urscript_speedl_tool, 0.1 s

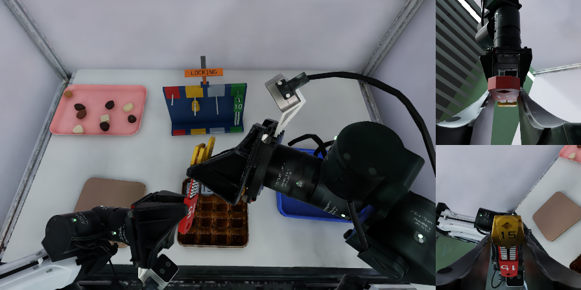R -20 323 153, -89 8 45, 37 70 61, 31. L -48 382 103, 92 -35 -16, 37 69 62, 26. Camera 737, 0 87 49, 100 0 0

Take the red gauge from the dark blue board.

speedl(in_tool([-0.011, 0.000, 0.000, -0.01, 0.04, -0.01]), a=5) # right
rq_move(181) # right
speedl(in_tool([0.000, 0.000, 0.000, 0.00, 0.00, 0.00]), a=5) # left
rq_move(255) # left
